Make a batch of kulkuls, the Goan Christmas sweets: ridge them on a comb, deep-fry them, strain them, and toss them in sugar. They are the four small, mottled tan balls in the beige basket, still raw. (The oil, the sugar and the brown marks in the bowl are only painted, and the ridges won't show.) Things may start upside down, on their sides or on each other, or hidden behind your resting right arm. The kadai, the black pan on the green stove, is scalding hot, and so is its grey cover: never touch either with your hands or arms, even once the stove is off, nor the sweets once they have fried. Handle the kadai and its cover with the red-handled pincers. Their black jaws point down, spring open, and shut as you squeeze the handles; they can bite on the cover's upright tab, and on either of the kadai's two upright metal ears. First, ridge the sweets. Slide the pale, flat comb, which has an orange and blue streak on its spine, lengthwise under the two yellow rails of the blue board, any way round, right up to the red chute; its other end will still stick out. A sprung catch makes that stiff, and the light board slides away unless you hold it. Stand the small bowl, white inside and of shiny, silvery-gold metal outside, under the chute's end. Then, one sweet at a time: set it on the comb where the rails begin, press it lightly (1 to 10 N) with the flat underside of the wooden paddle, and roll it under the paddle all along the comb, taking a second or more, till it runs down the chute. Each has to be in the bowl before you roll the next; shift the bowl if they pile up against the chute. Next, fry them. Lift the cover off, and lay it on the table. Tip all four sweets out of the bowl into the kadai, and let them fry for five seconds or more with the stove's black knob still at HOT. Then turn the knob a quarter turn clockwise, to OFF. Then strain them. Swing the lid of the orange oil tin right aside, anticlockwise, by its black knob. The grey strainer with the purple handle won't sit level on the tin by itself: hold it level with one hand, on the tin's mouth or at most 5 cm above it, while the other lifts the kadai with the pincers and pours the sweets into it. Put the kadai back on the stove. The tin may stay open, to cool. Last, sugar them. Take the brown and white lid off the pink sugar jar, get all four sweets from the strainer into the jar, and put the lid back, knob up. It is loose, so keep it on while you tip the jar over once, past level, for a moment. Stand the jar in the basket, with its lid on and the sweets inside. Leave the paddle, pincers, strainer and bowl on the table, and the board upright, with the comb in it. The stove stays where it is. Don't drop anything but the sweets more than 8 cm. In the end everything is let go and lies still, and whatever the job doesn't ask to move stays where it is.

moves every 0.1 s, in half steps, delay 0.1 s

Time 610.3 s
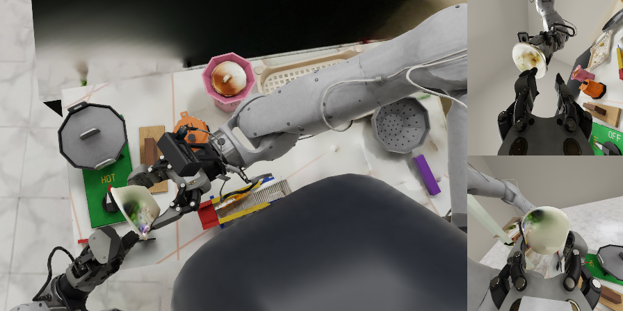C578 R461675263416497445446526580078e574626306 L455689253571464560544590502032e409657157

R495504496497500501490e474486497 Le507508492
Re478482496
hold
hold
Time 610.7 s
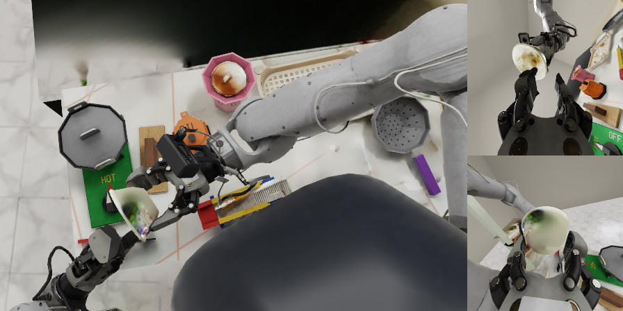C578 R460676262417495445446527580078e571625305 L455689254571464560544590502032e410659156

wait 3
L510494512504500501500
L520490522
L521484523506500500500
L514490514
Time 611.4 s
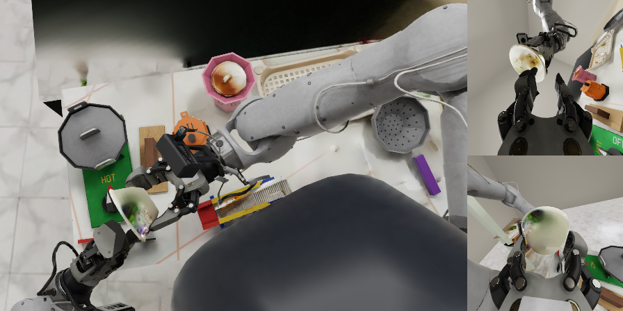C578 R460675262417495445446526580078e571625305 L457688256571463560544590503032e410660157

L513492511
L513492511
L514492509
L512492509
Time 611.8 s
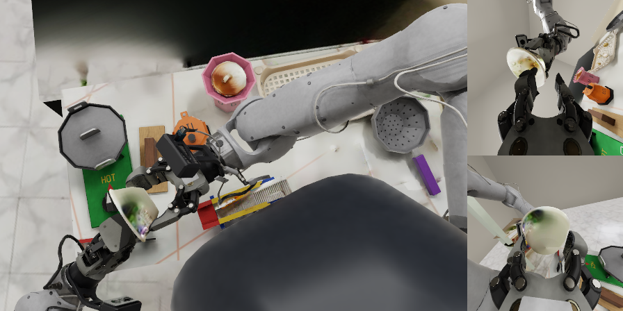C578 R460675262417495445446526580078e571625305 L460687259571463559544590504032e411661158

L510492508e508510496
L510492508e508512496
L508494507
L505496504500498500468
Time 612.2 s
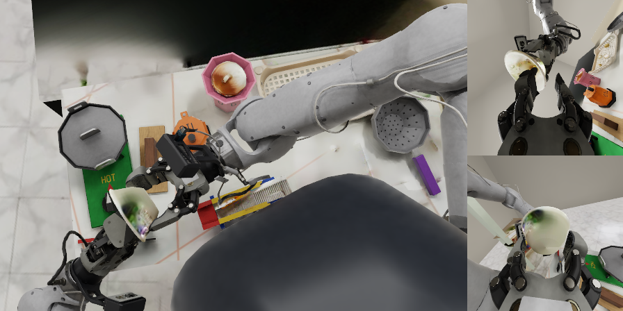C578 R460675262417495445446526580078e571625305 L462686260571463559544590504032e412663158

L501498503500500500468
L501502498500500500482
R498496499 L501502498500500500487
R498496499 L501502498500500500487
